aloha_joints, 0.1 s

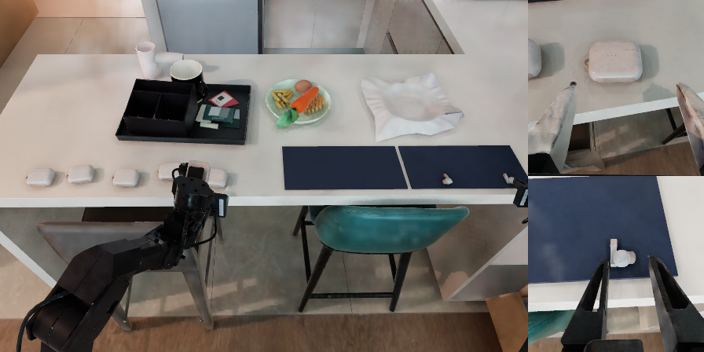R joints -34 148 -120 4 31 -18, 571 -617 39, 91 2 -42, 3 -100 0, 32. L joints -25 126 -72 -24 16 -10, 510 139 54, 90 -11 -42, -12 -99 1, 76. Camera 1 2 749, 62 1 -79, 4 -100 1
[-0.431, 2.198, -1.252, -0.422, 0.278, -0.183, 0.76, -0.594, 2.584, -2.095, 0.076, 0.546, -0.316, 0.32]

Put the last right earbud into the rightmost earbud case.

[-0.439, 2.208, -1.258, -0.414, 0.279, -0.184, 0.77, -0.591, 2.592, -2.111, 0.084, 0.542, -0.313, 0.34]
